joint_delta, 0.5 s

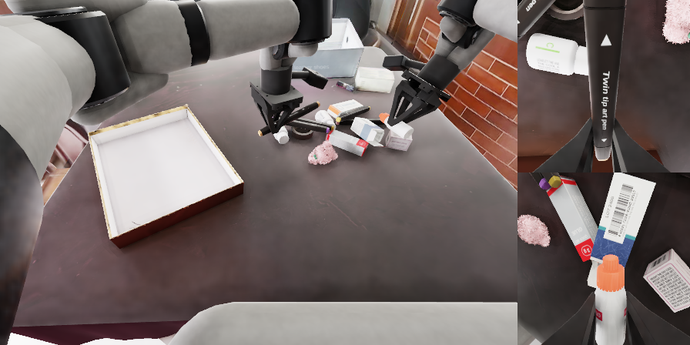R joints -70 40 -50 -72 11 84 -92, 529 -236 82, -13 43 -90, 41 -80 -44, 23. L joints -77 17 -63 -89 5 88 -74, 520 28 74, 0 0 -100, -90 -45 0, 13. Torso joints 400. Base. Camera 65 59 399, 70 0 -72, 0 -100 0

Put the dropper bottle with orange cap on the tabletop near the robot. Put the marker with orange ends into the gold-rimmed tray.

R537585518340536515565477 L501579490404518508504487 B500500500
